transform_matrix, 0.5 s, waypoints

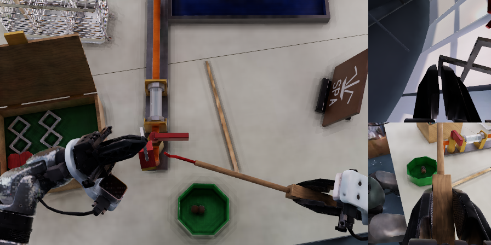R 189 -202 133, 35 84 -41, 92 -39 0, 20. L 281 39 238, -2 -91 41, 65 -33 -68, 5. Camera 72 8 930, 32 -5 -95, -16 -99 0
right matrix: 0.155 0.923 0.353 0.189 0.379 -0.386 0.841 -0.202 0.912 0.003 -0.410 0.133; gripper: 0.020
left matrix: -0.757 0.653 -0.020 0.281 -0.257 -0.325 -0.910 0.039 -0.601 -0.684 0.414 0.238; gripper: 0.005

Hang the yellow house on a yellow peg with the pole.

right matrix: 0.157 0.919 0.362 0.199 0.379 -0.394 0.837 -0.176 0.912 0.006 -0.410 0.139; gripper: 0.000
left matrix: -0.757 0.653 -0.037 0.279 -0.254 -0.346 -0.903 0.039 -0.603 -0.674 0.427 0.239; gripper: 0.000
